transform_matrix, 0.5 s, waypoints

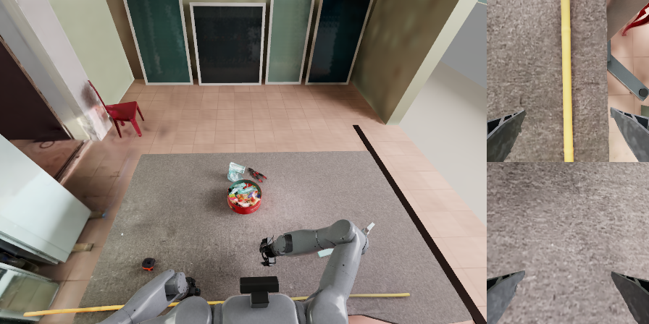R 362 -71 81, 18 45 -88, 98 -2 19, 82. L 151 282 100, -1 -21 -98, -100 1 0, 82. Camera -112 58 1326, 69 -3 -72, -3 -100 1
right matrix: -0.068 0.982 0.176 0.362 0.893 -0.019 0.449 -0.071 0.444 0.188 -0.876 0.081; gripper: 0.082
left matrix: -0.008 -1.000 -0.005 0.151 -0.979 0.009 -0.205 0.282 0.205 0.004 -0.979 0.100; gripper: 0.082

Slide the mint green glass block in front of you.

right matrix: -0.197 0.971 0.136 0.433 0.962 0.164 0.219 -0.328 0.190 0.174 -0.966 0.063
left matrix: -0.007 -1.000 -0.005 0.151 -0.979 0.008 -0.205 0.282 0.205 0.004 -0.979 0.101
